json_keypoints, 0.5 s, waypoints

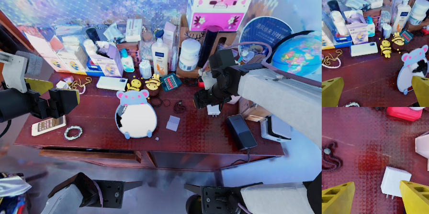R 346 -169 74, 30 3 -95, 30 -95 6, 61. L 254 279 260, 76 -29 -58, -30 -95 8, 92. Camera 54 -3 556, 47 4 -88, 5 -100 -2
{"right": {"points": [309.8, -172.6, 188.6, 333.8, -130.2, 71.7, 358.1, -207.4, 76.8]}, "left": {"points": [162.6, 313.5, 330.0, 237.1, 225.6, 264.7, 270.4, 332.5, 255.4]}}

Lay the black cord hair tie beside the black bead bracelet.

{"right": {"points": [344.8, -80.9, 201.4, 324.6, -51.0, 79.8, 391.2, -99.1, 84.8]}, "left": {"points": [162.5, 313.4, 329.9, 237.0, 225.4, 264.7, 270.4, 332.4, 255.4]}}
